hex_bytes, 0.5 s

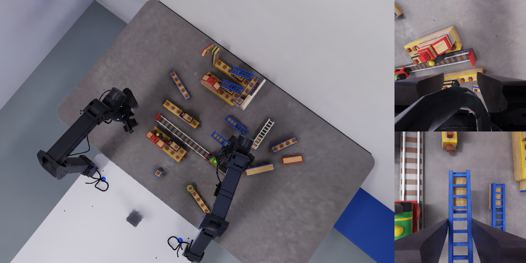R 119 1418 130, -18 91 38, 62 -19 76, 31. L -278 1339 229, 42 91 -4, -45 24 86, 46. Camera 1526, -1 99 13, 100 1 0

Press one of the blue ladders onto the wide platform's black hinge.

B9474B7EA5EC7787B7FFF6846E68C18167B55237A8
